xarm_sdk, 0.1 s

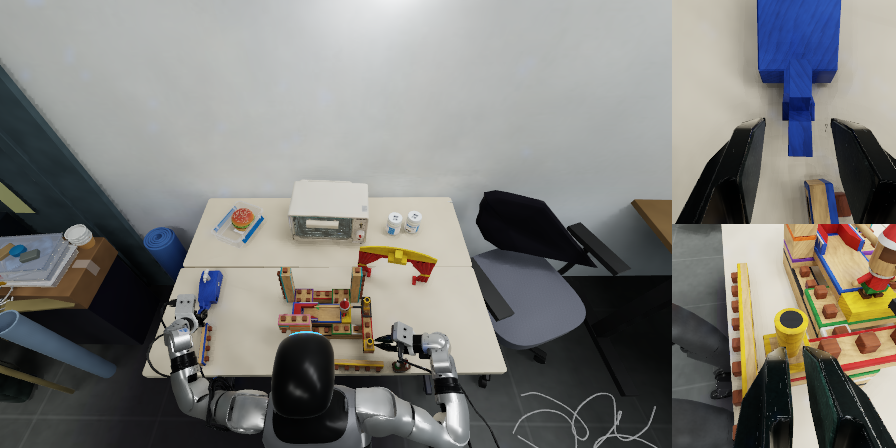R 182 -178 122, 17 89 -43, 98 -19 0, 9. L 314 389 59, 71 2 -71, 2 -100 0, 37. Camera -111 -44 1030, 63 -2 -78, -2 -100 1
right.set_servo_cartesian([182.1, -178.2, 122.3, 179.8, -64.8, 79.1])
right.set_gripper_position(94)
left.set_servo_cartesian([314.0, 388.8, 58.5, -179.7, -44.9, 0.9])
left.set_gripper_position(382)

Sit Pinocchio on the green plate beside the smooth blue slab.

right.set_servo_cartesian([181.4, -168.2, 117.9, 180.2, -64.6, 77.0])
right.set_gripper_position(88)
left.set_servo_cartesian([313.9, 389.0, 58.2, -179.7, -44.8, 1.0])
left.set_gripper_position(383)
